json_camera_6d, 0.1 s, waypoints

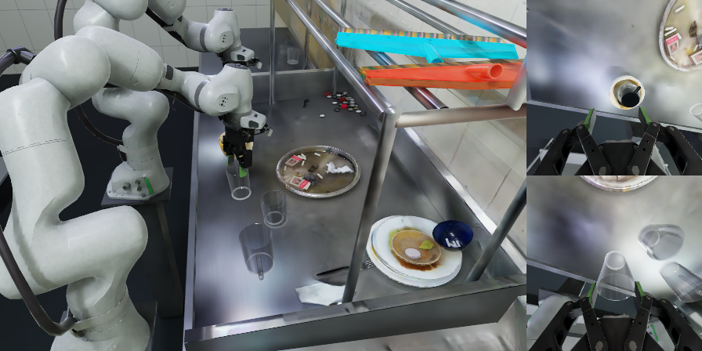R -88 -20 1172, -4 84 53, 57 46 -68, 76. L -108 -322 1459, 9 79 61, 39 53 -75, 87. Camera 850, 1 -79 -61
{"right": {"position": [-0.088, -0.020, 1.172], "rotation": [0.824, -0.273, 0.497, 0.566, 0.461, -0.684], "gripper": 0.076}, "left": {"position": [-0.108, -0.322, 1.459], "rotation": [0.917, -0.303, 0.258, 0.388, 0.532, -0.753], "gripper": 0.087}}

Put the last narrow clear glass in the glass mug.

{"right": {"position": [-0.082, -0.011, 1.086], "rotation": [0.842, -0.255, 0.476, 0.538, 0.482, -0.692], "gripper": 0.036}, "left": {"position": [-0.108, -0.321, 1.459], "rotation": [0.919, -0.302, 0.254, 0.383, 0.534, -0.754], "gripper": 0.087}}
